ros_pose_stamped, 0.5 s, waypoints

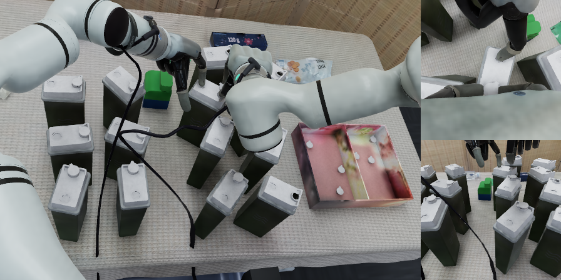R 472 -61 224, 11 33 -94, 94 -33 0, 16, tips -12 99 114, -29 113 142, -31 81 89, -41 86 70, -56 84 59. L 459 6 221, -54 -44 -72, 82 -46 -34, 94, tips -11 71 140, -2 152 148, 13 80 96, 28 85 79, 41 88 64. Camera -5 199 853, 47 -28 -83, -14 -96 25
right_pose: {position: {x: 0.4724, y: -0.0615, z: 0.2236}, orientation: {x: -0.803, y: -0.570, z: -0.143, w: 0.102}}
right_gripper: {position: 0.0162}
right_thumb: {thumb_x: -0.0115, thumb_y: 0.0994, thumb_z: 0.1144}
right_index: {index_x: -0.0290, index_y: 0.1134, index_z: 0.1424}
right_middle: {middle_x: -0.0306, middle_y: 0.0809, middle_z: 0.0895}
right_ring: {ring_x: -0.0408, ring_y: 0.0863, ring_z: 0.0699}
right_little: {little_x: -0.0558, little_y: 0.0841, little_z: 0.0588}
left_pose: {position: {x: 0.4589, y: 0.0057, z: 0.2208}, orientation: {x: 0.767, y: 0.519, z: -0.375, w: 0.032}}
left_gripper: {position: 0.0935}
left_thumb: {thumb_x: -0.0112, thumb_y: 0.0714, thumb_z: 0.1400}
left_index: {index_x: -0.0015, index_y: 0.1520, index_z: 0.1484}
left_middle: {middle_x: 0.0135, middle_y: 0.0798, middle_z: 0.0962}
left_ring: {ring_x: 0.0276, ring_y: 0.0853, ring_z: 0.0789}
left_little: {little_x: 0.0414, little_y: 0.0875, little_z: 0.0635}

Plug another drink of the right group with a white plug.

right_pose: {position: {x: 0.4733, y: -0.0632, z: 0.2086}, orientation: {x: -0.804, y: -0.569, z: -0.142, w: 0.101}}
right_gripper: {position: 0.0000}
right_thumb: {thumb_x: -0.0117, thumb_y: 0.0991, thumb_z: 0.1151}
right_index: {index_x: -0.0290, index_y: 0.1138, index_z: 0.1426}
right_little: {little_x: -0.0557, little_y: 0.0841, little_z: 0.0588}
left_pose: {position: {x: 0.4580, y: 0.0082, z: 0.2178}, orientation: {x: 0.767, y: 0.521, z: -0.373, w: 0.026}}
left_gripper: {position: 0.0940}
left_index: {index_x: -0.0016, index_y: 0.1525, index_z: 0.1483}
